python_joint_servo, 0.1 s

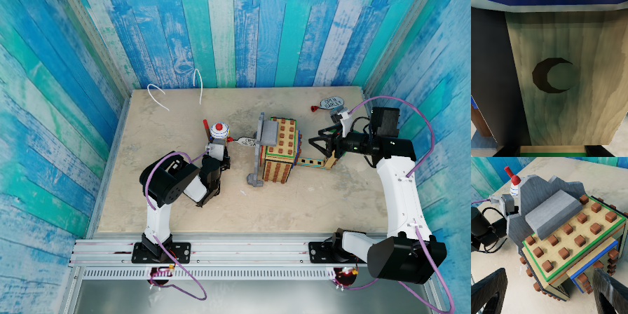R joints -8 67 66 -50 -53 -24, 290 -207 282, 48 74 -46, 70 -65 -31, 60. L joints -37 115 31 75 -27 -5, 395 104 75, 97 -17 -15, -17 -99 2, 31. Camera -152 25 943, 49 2 -87, 0 -100 -2
right.servo_j([-0.131, 1.163, 1.159, -0.871, -0.928, -0.418])
right.gripper.move(0.060)
left.servo_j([-0.640, 2.012, 0.534, 1.314, -0.464, -0.089])
left.gripper.move(0.031)

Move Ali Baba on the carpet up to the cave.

left.servo_j([-0.661, 2.016, 0.552, 1.243, -0.493, -0.103])
left.gripper.move(0.000)
